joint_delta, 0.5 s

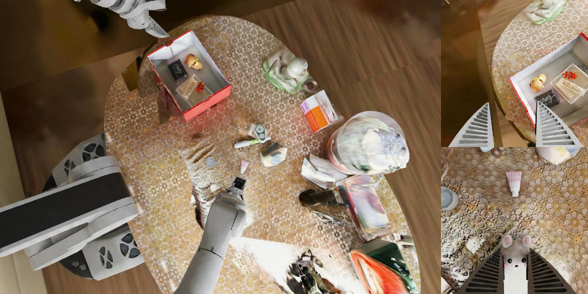R joints -6 -37 -75 -75 52 -61 4, 473 -203 24, 11 6 -99, 67 -75 3, 40. L joints -50 79 129 -111 -90 42 25, 518 411 242, 42 11 -90, -34 -90 -26, 75. Camera 432 -170 1118, 8 14 -99, 90 -44 1

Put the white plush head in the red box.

R508451544393556422452491 L500500500500500500500502
